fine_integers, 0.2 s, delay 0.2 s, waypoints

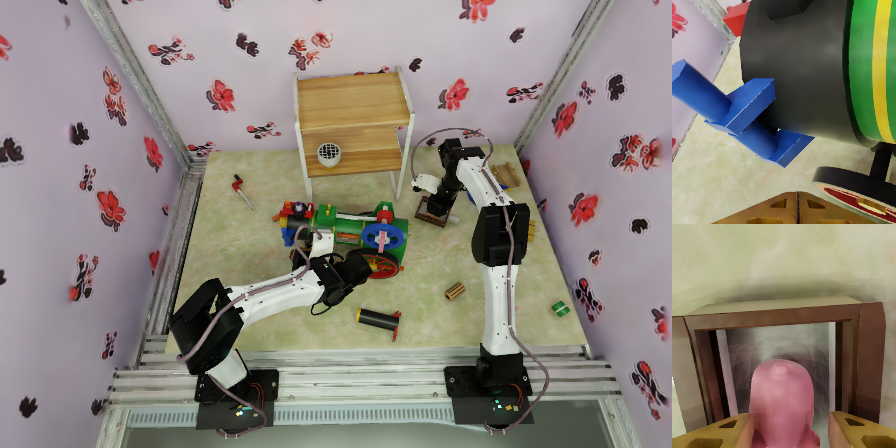R 493 -253 39, 7 11 -99, 88 -47 1, 31. L 290 146 152, 78 46 -42, 23 -84 -49, 0. Camera -129 44 961, 53 1 -85, -1 -100 -2
49262,-25324,3915,-26404,-15849,-1815,3091,29009,14576,15201,-22606,487,-12292,0

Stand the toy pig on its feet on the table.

49086,-25143,2859,-26382,-15880,-1657,3046,29058,14521,15154,-22649,473,-12303,0
